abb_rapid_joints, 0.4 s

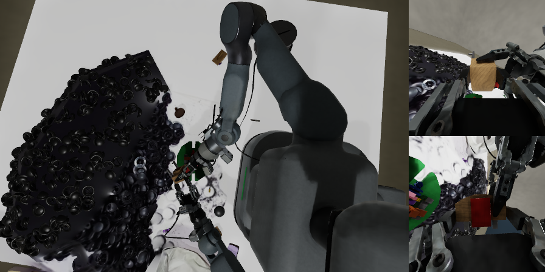R joints 7 36 -102 125 -37 -37 7, 341 -5 318, 58 67 -48, 15 48 86, 92. L joints 77 -44 10 -102 -51 -24 25, 338 3 343, 57 -82 6, -76 -51 40, 47. Camera 246 -89 1187, 2 -12 -99, -99 -16 0
T_ROB_R: MoveAbsJ [7.4,36.0,-102.0,125.2,-37.4,-36.6,7.1], vmax, fine, tool0;
T_ROB_R: g_MoveTo 92.3;
T_ROB_L: MoveAbsJ [76.7,-43.7,9.8,-102.4,-50.9,-24.3,24.9], vmax, fine, tool0;
T_ROB_L: g_MoveTo 47.4;

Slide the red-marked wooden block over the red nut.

T_ROB_R: MoveAbsJ [7.0,30.6,-102.0,128.3,-41.5,-34.7,5.8], vmax, fine, tool0;
T_ROB_R: g_MoveTo 92.5;
T_ROB_L: g_MoveTo 3.7;
